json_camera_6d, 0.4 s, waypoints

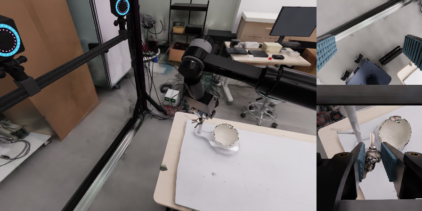R 210 43 679, 38 38 84, 75 40 -52, 23. L -499 62 369, 1 53 85, 75 -57 34, 84. Base. Camera 753, 0 -75 -66
{"right": {"position": [0.210, 0.043, 0.679], "rotation": [0.539, -0.831, 0.136, 0.754, 0.404, -0.518], "gripper": 0.023}, "left": {"position": [-0.499, 0.062, 0.369], "rotation": [-0.665, -0.631, 0.400, 0.747, -0.571, 0.342], "gripper": 0.084}, "base": [0.000, 0.000, 0.000]}

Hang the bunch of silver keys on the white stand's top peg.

{"right": {"position": [0.198, 0.038, 0.687], "rotation": [0.586, -0.809, 0.055, 0.699, 0.470, -0.540], "gripper": 0.016}, "left": {"position": [-0.498, 0.062, 0.369], "rotation": [-0.665, -0.631, 0.399, 0.747, -0.571, 0.341], "gripper": 0.084}, "base": [0.000, 0.000, 0.000]}
